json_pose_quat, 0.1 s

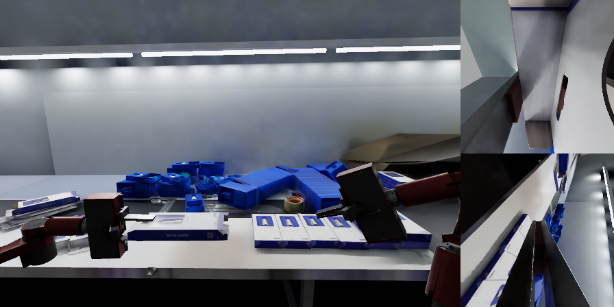R 581 -233 187, 52 72 -46, 26 38 89, 0. L 591 205 159, 1 -100 0, 0 0 -100, 28. Base. Camera 70 0 436, 98 -1 -18, -1 -100 -1
{"right": {"position": [0.581, -0.233, 0.187], "rotation": [0.162, 0.259, 0.815, 0.492], "gripper": 0.000}, "left": {"position": [0.591, 0.205, 0.159], "rotation": [0.001, -0.003, 0.709, -0.706], "gripper": 0.028}, "base": [0.000, 0.000, 0.000]}

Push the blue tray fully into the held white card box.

{"right": {"position": [0.590, -0.167, 0.197], "rotation": [0.107, 0.161, 0.822, 0.535]}, "left": {"position": [0.591, 0.207, 0.160], "rotation": [0.003, -0.002, 0.708, -0.706], "gripper": 0.024}}
